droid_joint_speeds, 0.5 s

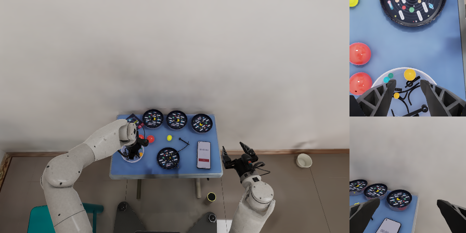R joints -92 -81 123 -128 -5 49 53, 453 -302 245, 93 27 -27, 28 -96 1, 82. L joints -13 -60 40 -75 -45 22 -53, 493 147 64, 1 -16 -99, -100 7 -2, 36. Camera 59 -31 1197, 50 -1 -87, 2 -100 2

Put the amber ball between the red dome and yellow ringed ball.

[0.00, 0.00, 0.00, 0.00, 0.00, 0.00, 0.00, 0.00, 0.10, -0.04, -0.01, 0.06, -0.04, 0.03, 0.07, 0.67]
